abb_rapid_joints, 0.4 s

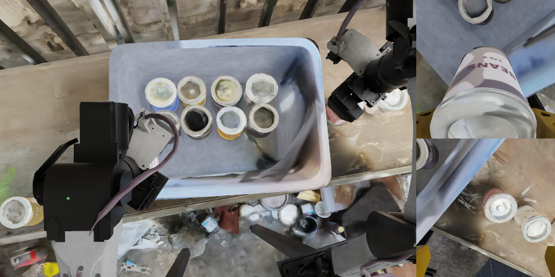R joints -19 108 119 -93 0 -46, 347 -327 250, 13 -4 -99, 45 -89 9, 93. L joints -17 98 113 -93 0 35, 315 119 276, 19 -4 -98, -77 -63 -12, 67. Camera 219 11 885, 18 -5 -98, -29 -96 0
T_ROB_R: MoveAbsJ [-18.9,108.3,118.7,-92.8,-0.2,-45.5], vmax, fine, tool0;
T_ROB_R: g_MoveTo 92.9;
T_ROB_L: MoveAbsJ [-16.5,98.3,112.5,-93.2,-0.2,34.9], vmax, fine, tool0;
T_ROB_L: g_MoveTo 66.8;

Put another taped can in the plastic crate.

T_ROB_R: MoveAbsJ [-24.6,113.8,119.3,-92.9,-0.2,-51.1], vmax, fine, tool0;
T_ROB_R: g_MoveTo 94.0;
T_ROB_L: MoveAbsJ [-24.4,104.4,116.3,-93.7,0.1,24.3], vmax, fine, tool0;
T_ROB_L: g_MoveTo 61.0;
